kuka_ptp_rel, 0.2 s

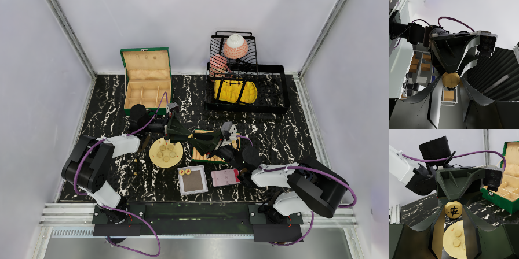R joints 49 80 19 80 -10 16, 221 10 241, 47 82 32, 88 -43 -20, 25. L joints -22 95 41 58 75 -107, 233 30 233, -10 -100 1, 23 -2 97, 25. Camera -163 -6 950, 51 1 -86, 0 -100 -1

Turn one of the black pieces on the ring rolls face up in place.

R: GRIP(16.2)
L: GRIP(44.7)
